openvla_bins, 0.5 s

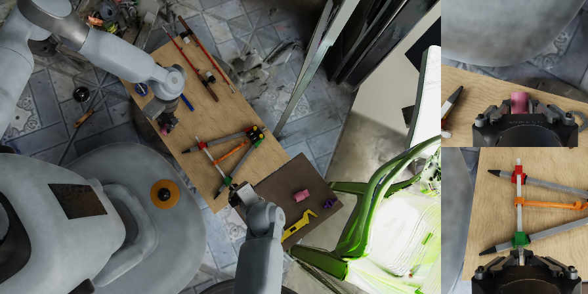R 38 135 1227, -29 -19 94, 81 -57 13, 7. L -201 -62 1289, -17 41 90, -78 -61 13, 29. Camera 1424, 0 -21 -98

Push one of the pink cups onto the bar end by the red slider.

128 128 128 128 128 128 0 131 124 105 126 131 114 0
